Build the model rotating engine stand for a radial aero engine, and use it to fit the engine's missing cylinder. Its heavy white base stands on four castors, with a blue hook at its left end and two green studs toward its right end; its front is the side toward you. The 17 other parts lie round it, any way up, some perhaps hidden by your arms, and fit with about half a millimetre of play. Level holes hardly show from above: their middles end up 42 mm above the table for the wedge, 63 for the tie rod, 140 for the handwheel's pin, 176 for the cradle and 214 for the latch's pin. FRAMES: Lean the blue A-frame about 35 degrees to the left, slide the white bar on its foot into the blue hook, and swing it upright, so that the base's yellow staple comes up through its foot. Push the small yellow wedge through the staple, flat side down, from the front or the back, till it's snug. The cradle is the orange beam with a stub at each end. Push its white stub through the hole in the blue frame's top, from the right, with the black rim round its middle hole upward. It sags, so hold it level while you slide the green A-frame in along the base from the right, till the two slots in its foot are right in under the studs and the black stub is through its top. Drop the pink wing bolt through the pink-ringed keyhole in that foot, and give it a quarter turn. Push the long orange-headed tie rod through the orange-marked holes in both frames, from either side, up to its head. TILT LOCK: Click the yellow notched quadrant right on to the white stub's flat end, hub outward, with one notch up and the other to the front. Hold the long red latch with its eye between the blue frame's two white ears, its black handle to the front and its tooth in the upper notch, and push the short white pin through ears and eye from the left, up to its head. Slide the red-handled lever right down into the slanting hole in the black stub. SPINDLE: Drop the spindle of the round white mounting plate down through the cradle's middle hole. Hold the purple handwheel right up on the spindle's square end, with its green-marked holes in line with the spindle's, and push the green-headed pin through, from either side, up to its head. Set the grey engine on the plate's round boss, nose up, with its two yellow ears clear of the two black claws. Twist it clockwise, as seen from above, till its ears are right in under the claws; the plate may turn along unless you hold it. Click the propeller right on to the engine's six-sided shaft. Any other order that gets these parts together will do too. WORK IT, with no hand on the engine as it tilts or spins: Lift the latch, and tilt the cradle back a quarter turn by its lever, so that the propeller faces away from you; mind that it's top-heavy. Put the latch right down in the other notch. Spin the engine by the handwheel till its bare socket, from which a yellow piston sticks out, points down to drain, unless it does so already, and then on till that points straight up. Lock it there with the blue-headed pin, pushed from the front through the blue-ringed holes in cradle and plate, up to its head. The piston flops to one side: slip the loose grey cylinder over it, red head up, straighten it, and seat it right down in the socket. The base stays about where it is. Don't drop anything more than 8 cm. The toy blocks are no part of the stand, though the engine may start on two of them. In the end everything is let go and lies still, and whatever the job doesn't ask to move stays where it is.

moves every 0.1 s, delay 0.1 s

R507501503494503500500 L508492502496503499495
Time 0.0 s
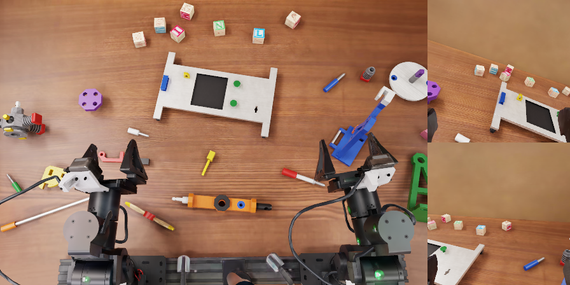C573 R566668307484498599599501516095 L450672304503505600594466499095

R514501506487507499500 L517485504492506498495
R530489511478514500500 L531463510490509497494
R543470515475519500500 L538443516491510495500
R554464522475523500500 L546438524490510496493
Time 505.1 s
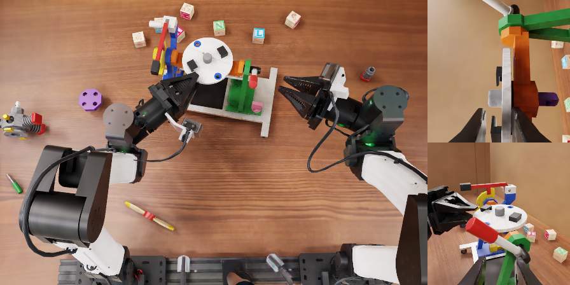C573 R535663334411502546546500589023 L491675341576495564502600506021

L494503490
L495502490
L494500490
L493500489
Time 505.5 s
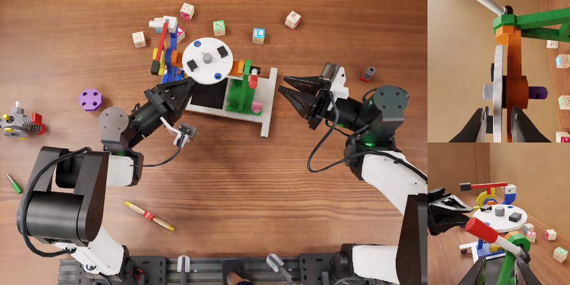C573 R535663334411502546546500589023 L489676339577495564502600505021

L494499489
L496498491
L498498493
L499498495
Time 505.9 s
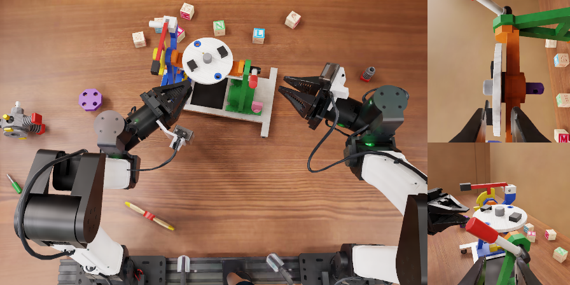C573 R535663334411502546546500589023 L488676338577495564502600505021

L499499495
L499499495
L499499496
L499500498
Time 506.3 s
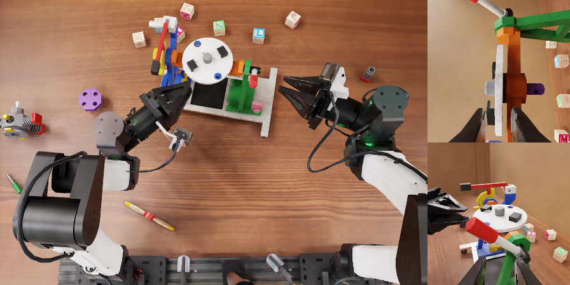C573 R535663334411502546546500589023 L488675337577495564502600505021

hold
hold
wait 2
R509499508497507500500 L491503492497499499507
R518497516494514500500 L482507483494499499507
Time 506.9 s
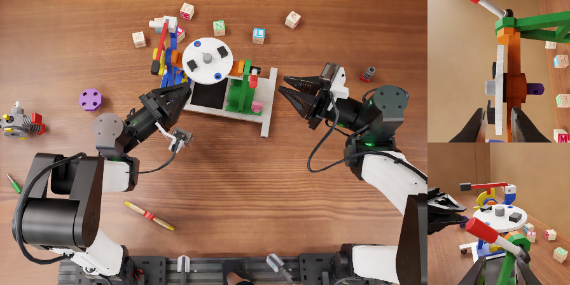C573 R535664334412502547547502588023 L487676336577496564502600504024

R536494525489525499500 L471513481480496492511
R550485531489535498500 L466518482468494486508
R566482530489542495500 L467521493459489479511
R574484526488546493500 L470520502455485474508
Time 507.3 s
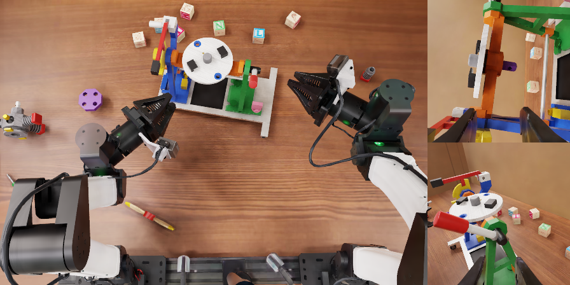C573 R545665340426516565567517572023 L475682330571509570515595474039

R580488514487547491500 L472520511452481471511
R583490504487547490500 L470517518452476470508
R583492490486546489500 L468509525455472471511
R582492480486545488500 L467506528456469471508
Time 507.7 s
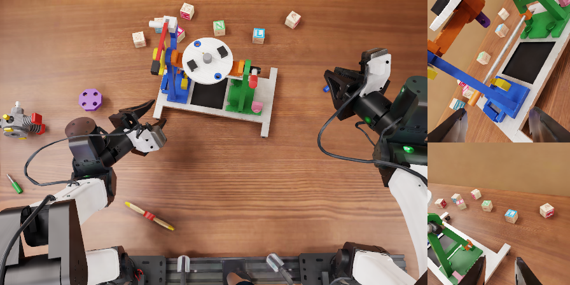C573 R566666340462539584592521532023 L467693331561532572549556434053

R577492469487542487500 L466503527456465472511
R573491463487540486500 L466502526456462472508
R562491462489534487500 L465498525458458474511
R553490464492529488500 L463496524458455475508
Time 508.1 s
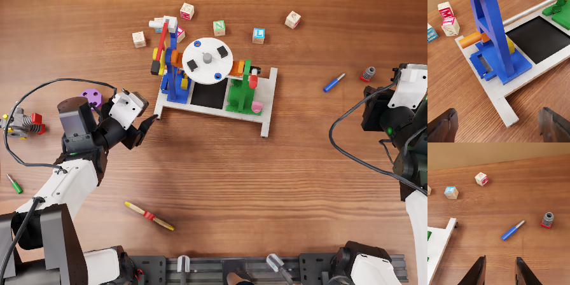C573 R587666328502559580599509491023 L457696336547558567584494446069

R540491471495522490500 L462497521458452477511
R531491477496517492500 L461498520459450479508
R521492486499512495500 L461496518461447482506
R516492492500509496500 L461493518462445484500
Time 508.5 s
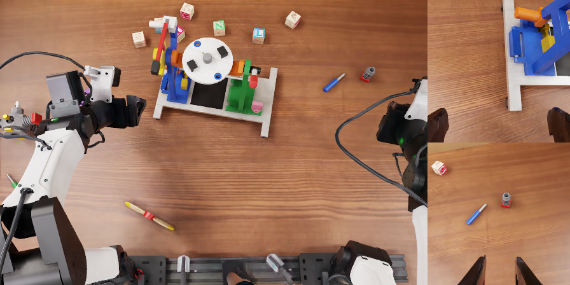C573 R593666322516563576598502478023 L449695338534577554592462495079

R512493494501506498500 L459492518464442488500
R510494495501505498500 L458492519466440491500
R509494495501505499500 L456496519469438494500
R508495496501505499500 L455499520470437497500
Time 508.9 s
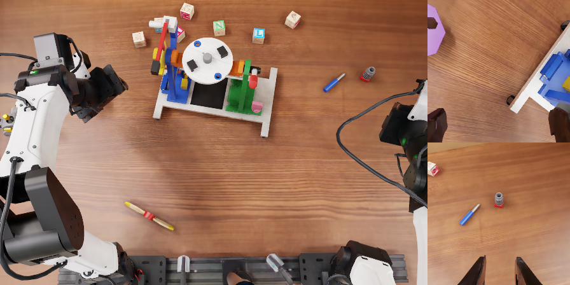C573 R595665322518563576597501476023 L439692341521592532571463560080

R506495497501504499500 L455508520473438501500
R504496498 L455516521475440504500
R503498498 L460525514480449506500
L464530509483457508500
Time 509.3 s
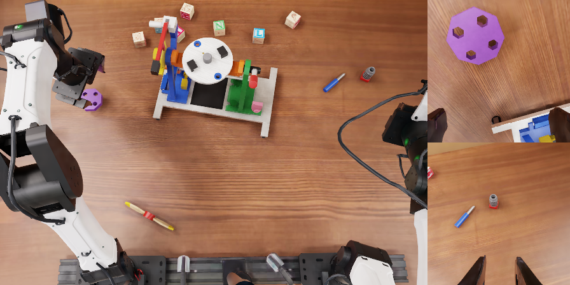C573 R596664321522562576596500472023 L426696346508599510517489598080

L473527501487470507500
L480522499491480507500
L487514498494489506500
L490509499496495505500
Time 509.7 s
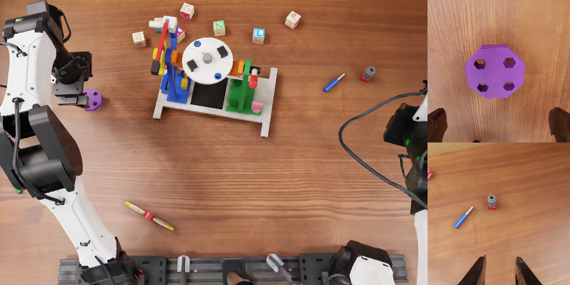C573 R596664321522562576596500472023 L422701346504600503497497600080

L492508500497498504500
L493508500497500503500
L494508500497500503500
L494508500497500503500
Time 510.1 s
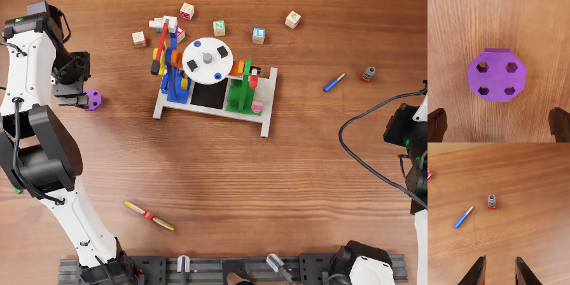C573 R596664321522562576596500472023 L421701346503600503495497600080

L495506501498500503500
L497502501
L498500501
hold
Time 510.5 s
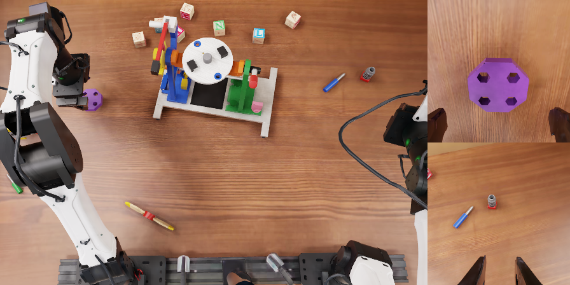C573 R596664321522562576596500472023 L420703346500600501495499600080

hold
hold
hold
L502509501
L503517501499501500500
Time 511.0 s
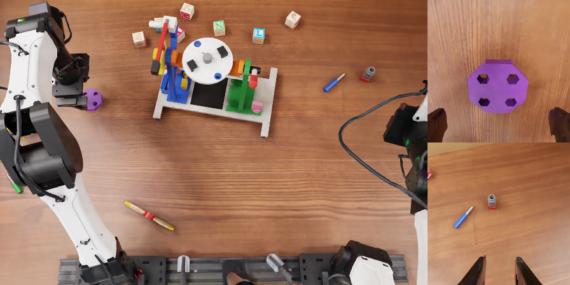C573 R596664321522562576596500472023 L420703346500600501495499600080

L504521498
L505525493496501499500
L505523493497501499500
L504519494
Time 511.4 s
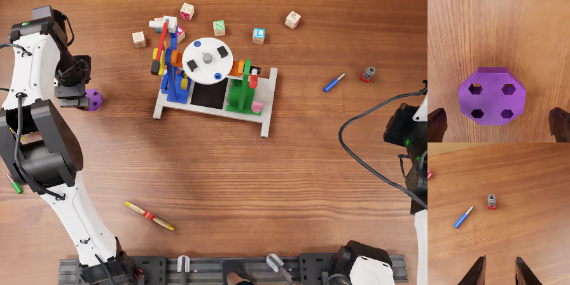C573 R596664321522562576596500472023 L419708347499600502495498600080

L504517494
L505514494497501499500
L505514493497501499500
L505515494
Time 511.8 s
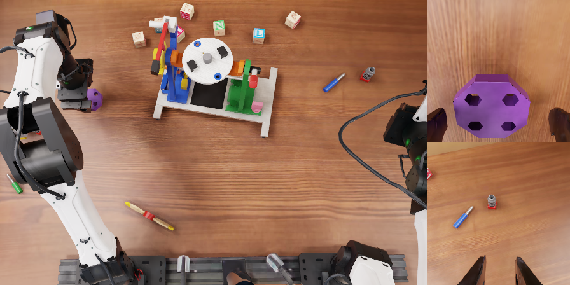C573 R596664321522562576596500472023 L420711347499600502495498600080

L504516494
L504515494
L505512493
L505509493
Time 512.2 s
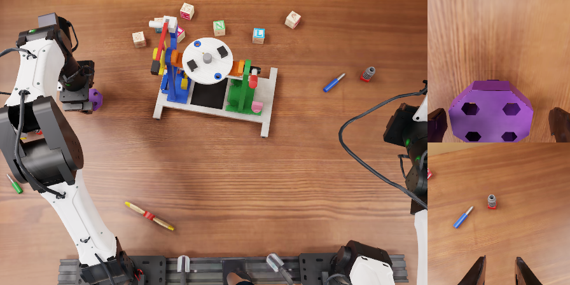C573 R596664321522562576596500472023 L420713347499600501495499600080

L504508494
L504507495
L504507495
L504506495
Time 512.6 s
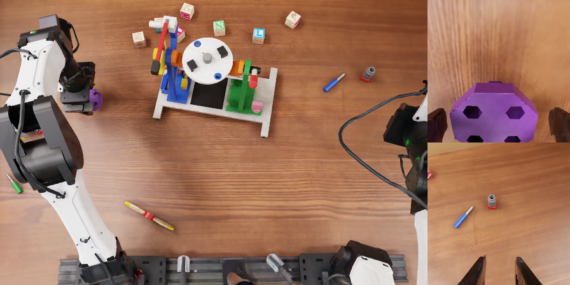C573 R596664321522562576596500472023 L420714346500600500495500600080

L503504497
L501501499
hold
hold
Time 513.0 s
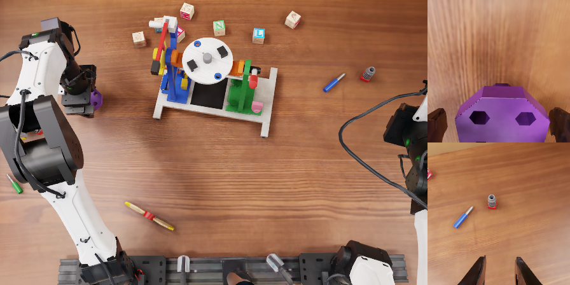C573 R596664321522562576596500472023 L420715345500600499495501600080

L501500501500500500464
L501500501500500500464
L501500501500500500483
L501500500500500500487
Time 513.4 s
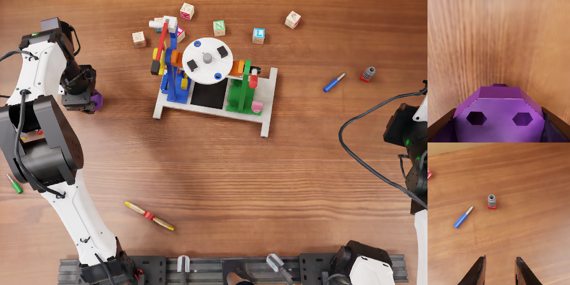C573 R596664321522562576596500472023 L420715345500600499495501600058

L500499500500500500487
L501500500500501500487
L501489500
L501478499
L500472502
L499469507504500501490
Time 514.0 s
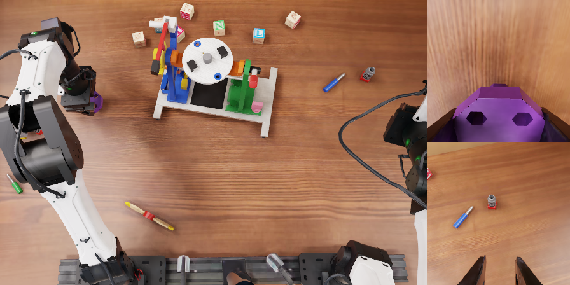C573 R596664321522562576596500472023 L421713343501600496495504600058

L499475508504500501490
L499480507504500501490
L499484507505500501490
L499486506504500501490
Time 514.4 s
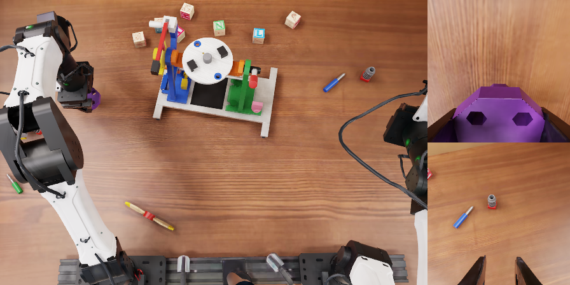C573 R596664321522562576596500472023 L420710344501600496495504600058

L500486505504500501490
L499486505504501501490
L499487505504501501490
L500487505504500501490
L500489504503500501490
L500491503
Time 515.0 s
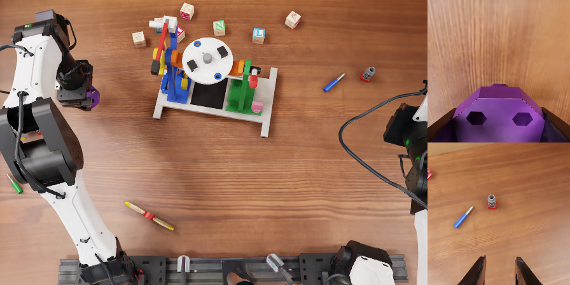C573 R596664321522562576596500472023 L420708345500600499495501600058

L500496501
hold
hold
hold
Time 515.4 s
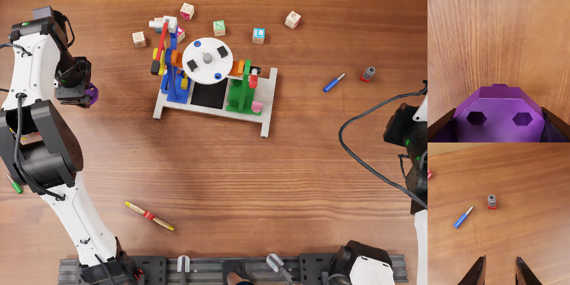C573 R596664321522562576596500472023 L420706346500600500495500600058

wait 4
R490501503500493495500 L506488495500502499490
R481502506499487490500 L511476492501504498490
R467504509499476481500 L524456485503509497490
R458505511499469474500 L534443479505513496490
R452507509499464468504 L545441470506518494490
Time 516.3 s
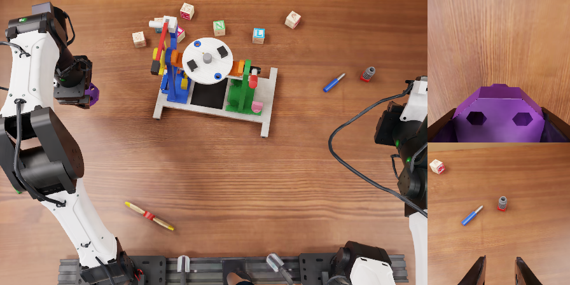C573 R587665323513559579599488492023 L425694341500600500502500600058

R450507506500462464500 L550447465506521492490
R449507503502462461500 L554458460505524490490
R449507500504462460500 L556465459505527489490
R450507496506462460500 L560472457505530488490
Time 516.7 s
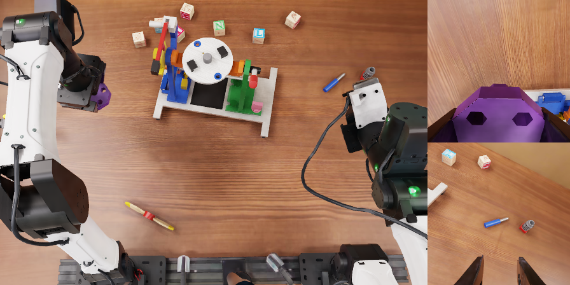C573 R568667325497555584584456532026 L442674328506600508524491597058

R451507493508463460500 L562475457506533487490
R450506489511463460505 L564482460507536486490
R450506487513463460505 L566488464508539486490
R452507483515464460500 L569496471507542485490
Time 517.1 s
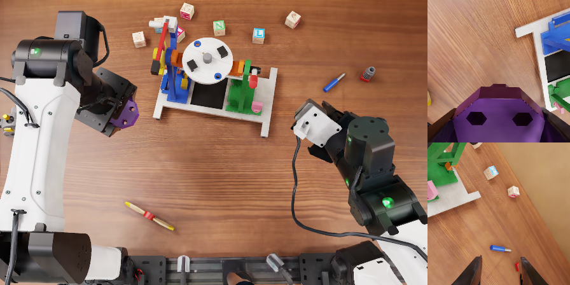C573 R550668321479549585544427553030 L462664314519597513555478580058

R453507480517465461500 L572502477507544484490
R454507476519465461500 L575509489508543484490
R456507474521466462500 L577514494508543484490
R459506472523467464500 L576521500506539485490
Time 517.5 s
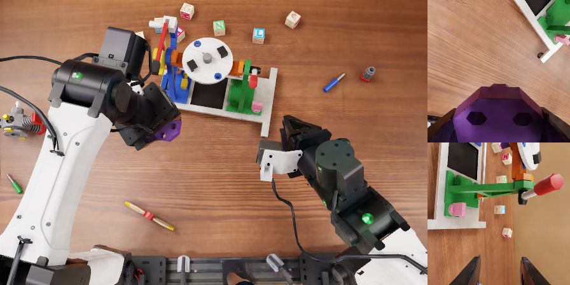C573 R532670313461544581494411545031 L485664310538592513581461544058

R462507471524469466500 L575531504503535486490
R469506473522473470500 L564539505499528490490
R475506476520478474500 L554541502497522492490
R484503483517484481500 L538534500497514494490
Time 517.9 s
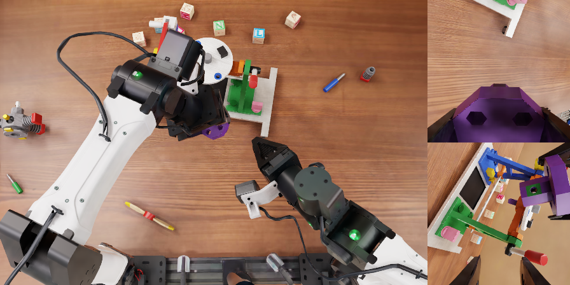C573 R520672303447540575457411517031 L506672314550586506585450514058

R489502488513489486500 L526529498496509496490
R495502494509494491500 L514522496495505498490
R498501497506497494500 L509517496495504498490
R500501499503499496500 L506515497495503498490
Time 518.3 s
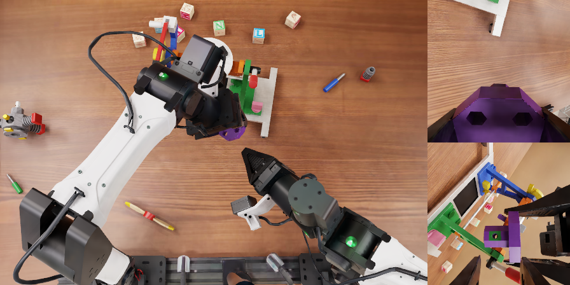C573 R517673300443538573448415504031 L511675314552585504585448509058

R499501499502500498500 L506515497495503498490
L506515497495503498490
L505514497495503499490
L504512497495502499490
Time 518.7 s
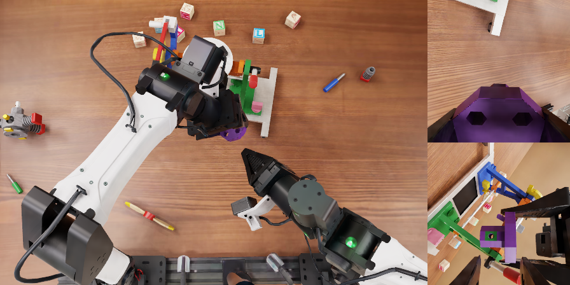C573 R517673300443538573447415502031 L512678314553585502585448509058

L503506498497501499490
L502502499
hold
hold
